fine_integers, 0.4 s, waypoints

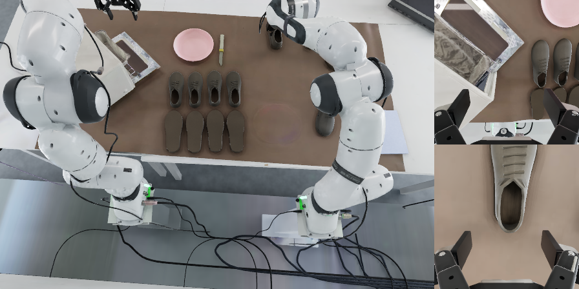R 736 -216 104, 14 1 -99, 15 -99 2, 81. L 555 409 332, -8 -3 -100, 0 -100 3, 88. Camera -180 20 1085, 33 2 -94, 6 -100 0
73603,-21592,10397,31195,2369,2191,8110,55526,40939,33171,31060,-83,-1167,8822

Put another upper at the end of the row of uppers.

76917,-21311,8541,31390,1739,2065,8173,55525,40938,33175,31060,-83,-1166,8840
